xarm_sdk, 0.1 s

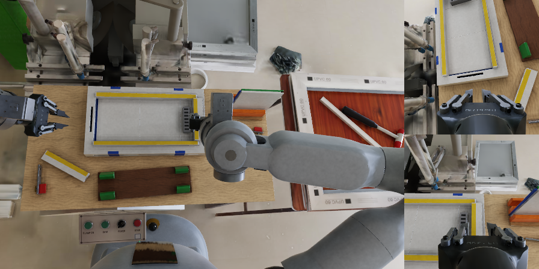R 418 -114 297, 51 3 -86, 4 -100 -1, 36. L 383 228 297, 19 -36 -91, -97 7 -23, 19. Camera 142 9 1068, 27 -15 -95, 0 -99 16
right.set_servo_cartesian([417.6, -113.9, 297.2, -179.7, -30.5, 2.4])
right.set_gripper_position(302)
left.set_servo_cartesian([382.8, 227.9, 296.8, -166.0, -19.5, -98.8])
left.set_gripper_position(157)

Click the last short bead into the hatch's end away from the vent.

right.set_servo_cartesian([417.4, -113.9, 297.0, -179.7, -30.6, 2.4])
right.set_gripper_position(304)
left.set_servo_cartesian([352.9, 229.3, 286.3, -169.6, -13.9, -103.7])
left.set_gripper_position(286)
